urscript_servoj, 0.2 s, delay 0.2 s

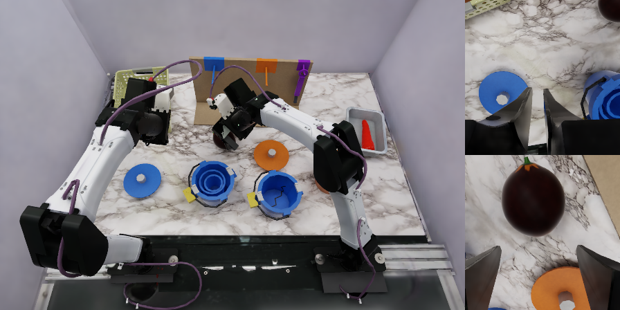R joints 38 127 108 -42 -8 -14, 393 26 83, 27 40 -88, 81 -58 -1, 89. L joints -11 79 70 -47 0 0, 323 245 193, 56 -10 -82, -19 -98 -1, 15. Camera -109 44 852, 49 -1 -87, -1 -100 0
servoj([0.6663, 2.2171, 1.8764, -0.7395, -0.1353, -0.2502]) # right
rq_move(1) # right
servoj([-0.1962, 1.3772, 1.2287, -0.8129, 0.0062, -0.0014]) # left
rq_move(212) # left

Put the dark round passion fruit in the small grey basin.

servoj([0.6711, 2.2253, 1.9127, -0.7401, -0.1473, -0.2637]) # right
rq_move(0) # right
servoj([-0.1958, 1.3772, 1.2284, -0.8108, 0.0075, 0.0001]) # left
rq_move(215) # left
